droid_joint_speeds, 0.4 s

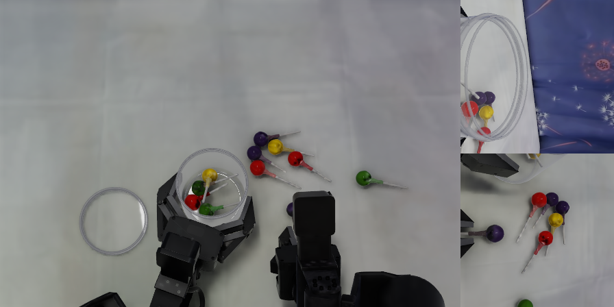R joints -6 -42 62 -122 -72 16 -71, 275 -94 32, 56 0 -83, 1 -100 0, 12. L joints -1 29 -62 -86 18 -22 34, 358 18 51, 91 -37 -18, -37 -93 0, 99. Camera 157 8 862, 29 -1 -96, -5 -100 0

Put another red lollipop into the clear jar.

[-0.20, -0.26, -0.20, -0.21, -0.37, 0.53, 0.18, 0.88, 0.00, 0.00, 0.00, 0.00, 0.00, 0.00, 0.00, 0.25]
